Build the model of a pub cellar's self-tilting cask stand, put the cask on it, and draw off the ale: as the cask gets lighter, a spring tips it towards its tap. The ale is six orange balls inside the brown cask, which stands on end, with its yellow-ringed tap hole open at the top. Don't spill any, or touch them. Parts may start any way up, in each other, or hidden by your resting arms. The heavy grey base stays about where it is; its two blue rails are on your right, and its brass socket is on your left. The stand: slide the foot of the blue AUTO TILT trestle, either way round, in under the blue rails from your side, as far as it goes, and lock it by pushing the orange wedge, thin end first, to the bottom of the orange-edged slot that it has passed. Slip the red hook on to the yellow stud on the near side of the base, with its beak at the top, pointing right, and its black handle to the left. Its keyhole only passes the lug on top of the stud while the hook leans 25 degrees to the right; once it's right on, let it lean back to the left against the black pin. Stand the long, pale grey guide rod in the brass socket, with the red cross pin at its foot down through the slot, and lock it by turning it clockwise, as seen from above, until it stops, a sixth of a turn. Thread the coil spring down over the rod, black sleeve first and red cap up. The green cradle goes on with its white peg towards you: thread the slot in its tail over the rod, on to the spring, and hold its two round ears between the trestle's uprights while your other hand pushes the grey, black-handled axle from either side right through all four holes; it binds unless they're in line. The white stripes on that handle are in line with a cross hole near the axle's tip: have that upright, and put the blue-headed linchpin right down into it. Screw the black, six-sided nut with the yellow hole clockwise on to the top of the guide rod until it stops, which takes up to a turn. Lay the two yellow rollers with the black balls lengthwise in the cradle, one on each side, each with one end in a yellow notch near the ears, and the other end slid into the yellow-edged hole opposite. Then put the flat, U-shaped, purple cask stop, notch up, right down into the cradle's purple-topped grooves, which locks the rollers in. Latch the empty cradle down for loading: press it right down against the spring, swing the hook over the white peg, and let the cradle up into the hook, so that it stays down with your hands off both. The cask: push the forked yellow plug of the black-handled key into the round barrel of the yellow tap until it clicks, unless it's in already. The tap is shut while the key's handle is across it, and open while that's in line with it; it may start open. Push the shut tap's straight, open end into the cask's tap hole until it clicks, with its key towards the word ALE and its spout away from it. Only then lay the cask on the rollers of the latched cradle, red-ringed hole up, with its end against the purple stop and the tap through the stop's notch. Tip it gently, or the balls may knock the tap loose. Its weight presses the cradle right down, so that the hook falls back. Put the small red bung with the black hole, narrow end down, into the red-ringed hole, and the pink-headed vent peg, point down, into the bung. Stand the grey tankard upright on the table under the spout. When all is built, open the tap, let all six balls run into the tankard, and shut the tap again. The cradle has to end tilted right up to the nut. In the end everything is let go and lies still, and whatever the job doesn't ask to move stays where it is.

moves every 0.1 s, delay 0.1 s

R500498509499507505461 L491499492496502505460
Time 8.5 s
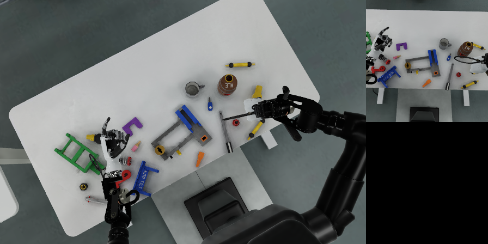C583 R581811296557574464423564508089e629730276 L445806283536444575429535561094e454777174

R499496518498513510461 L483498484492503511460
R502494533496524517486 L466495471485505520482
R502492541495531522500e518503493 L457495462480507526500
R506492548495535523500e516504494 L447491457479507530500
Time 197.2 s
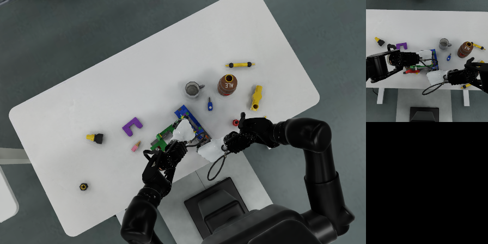C583 R534832267528596500429521433020e590725274 L500831276482597483573525564015e474733212

R498500502
R498500502
R499499502
R499499502
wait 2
R499500502
R498500503
R498500503
R498500503
hold
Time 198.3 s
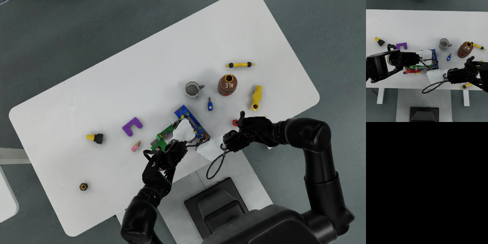C583 R533831269527596501428521433020e590725274 L500830276482597483573525564015e474733212

R500501500
R499501500
R499501500e504505503
R500501500e505505503
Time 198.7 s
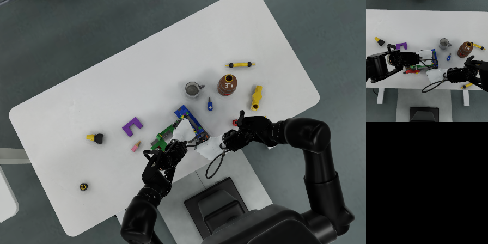C583 R532831269527596501428521434020e590726274 L500830276482597483573525564015e474733212

hold
R500501500
R500501501
R500501501
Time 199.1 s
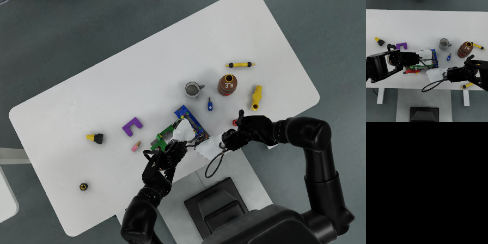C583 R532831270527596501428521433020e590727275 L500830276482597483573525564015e474733212

R499501501
hold
hold
R502501498
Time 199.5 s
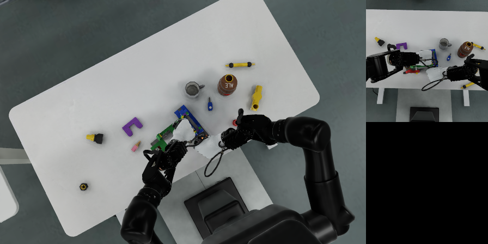C583 R531831271527596501428521434020e590727275 L500830276482597483573525564015e474733212

R502501498
R501501498
R501501498
R501501498
R501501499
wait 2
L500500501501500500519
L500500501501500500519
L499500501501500500510
L500499501
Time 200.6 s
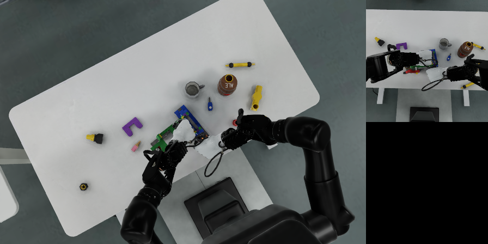C583 R531832271527596500428521434020e590727275 L500831275482597483573525564023e474733212

hold
hold
hold
L501493502
L503486503
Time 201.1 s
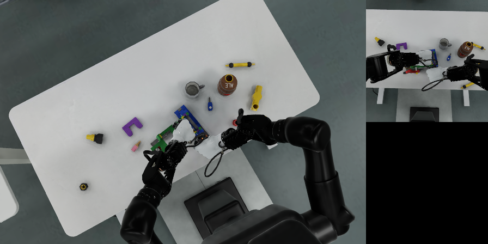C583 R532832270527596500428521433020e590727275 L500830276482597484573524564024e474732211

L505474504
L507467505
L506471506
L505478504
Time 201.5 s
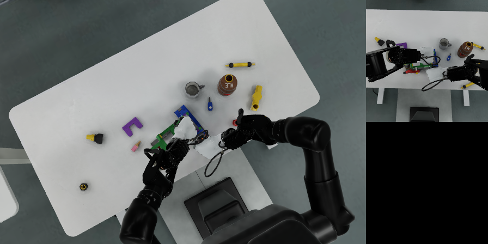C583 R532832270527596500428521433020e590727275 L502820277482597484573524564024e474727210

L503489501
L502496501
hold
hold
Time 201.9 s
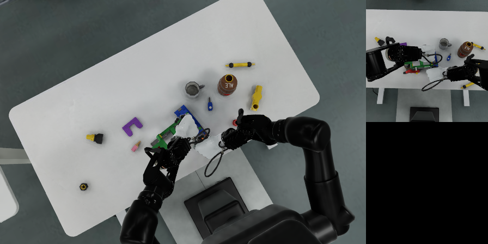C583 R532832270527596500428521433020e590727275 L502816278481597484573524564024e475724210

R498500502
R496500504
R495500505
R495499506
R494499506
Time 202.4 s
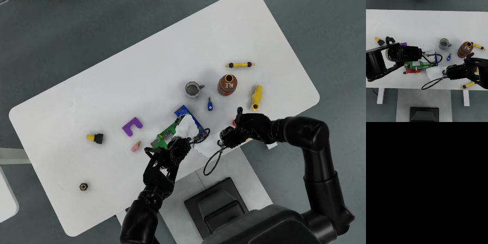C583 R531832272528596500428521433020e590728275 L503816278482597484573524564024e475724210

R494500506
R495500505
R495499505e503507503
R496499503e504506503
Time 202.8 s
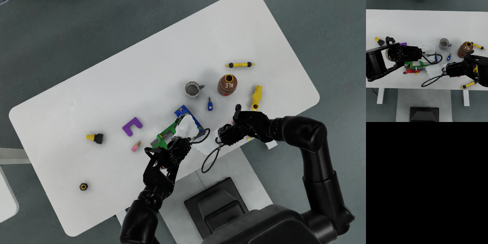C583 R529832274528596500429521433020e589729275 L503816278482597484573524564024e475724210

R499500503
R500500502
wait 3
R499499502
R498499502
R498500502
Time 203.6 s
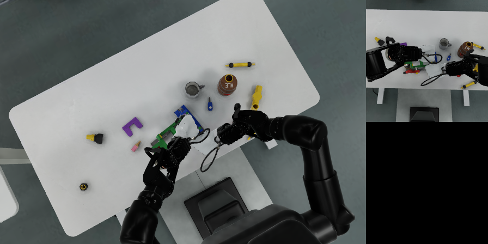C583 R528832275528596500428521433020e590730276 L503816278482597484573524564024e475724210

R498500502
R498500502
R498500502
R498500501
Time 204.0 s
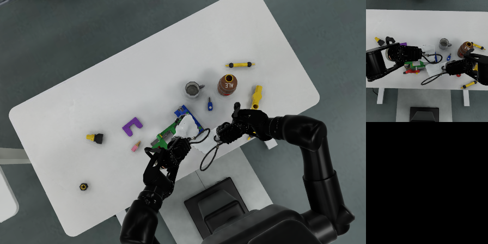C583 R528832275527596500428521433020e590731276 L503816278482597484573524564024e475724210

R497500502
R497500502
R500500500
hold
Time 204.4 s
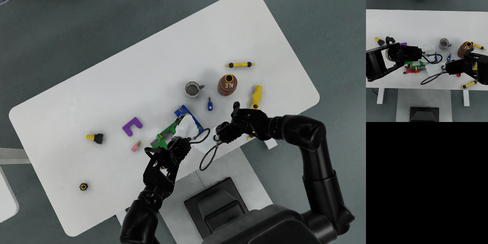C583 R527832275528596500429521433020e589731276 L503816278482597484573524564024e475724210

hold
hold
hold
R500500501500500500521
R500500501500500500521
